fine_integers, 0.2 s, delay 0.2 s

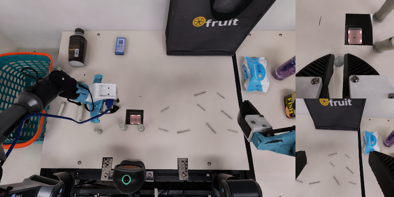R 199 -282 332, 77 2 -64, 4 -100 2, 96. L 277 107 51, 1 -50 -87, -100 0 -1, 13. Camera 107 -24 691, 29 1 -96, 1 -100 -1
19932,-28208,33174,28385,718,13368,9560,27713,10681,5140,19288,-19314,5240,1288

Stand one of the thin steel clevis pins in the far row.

19941,-28218,33187,28377,715,13374,9560,27961,9175,8898,20395,-18539,5446,0
